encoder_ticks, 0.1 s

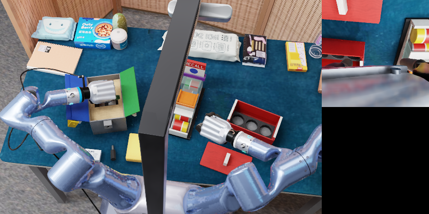R joints 40 -58 -1 -113 -109 52 -51, 318 -149 155, 42 -6 -91, 15 99 0, 77, tips -23 59 137, -29 153 136, -29 83 76, -47 87 73, -63 88 64. L joints -41 -72 4 -54 128 73 -1, 414 281 102, 13 3 -99, 29 -96 1, 27, tips 32 84 133, 38 131 132, 36 85 76, 53 87 71, 71 91 66. Camera -339 -48 1463, 48 7 -87, 15 -99 0
2508,1388,2032,761,803,2645,1473,77,-23,59,137,-29,153,136,-29,83,76,-47,87,73,-63,88,64,1577,1225,2097,1435,3504,2875,2039,27,32,84,133,38,131,132,36,85,76,53,87,71,71,91,66

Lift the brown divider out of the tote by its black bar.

2508,1388,2032,761,803,2645,1473,82,-23,59,137,-29,152,136,-29,83,76,-47,87,73,-63,88,64,1590,1176,2100,1496,3508,2886,2039,25,32,84,133,38,131,132,36,85,76,53,87,71,71,91,66
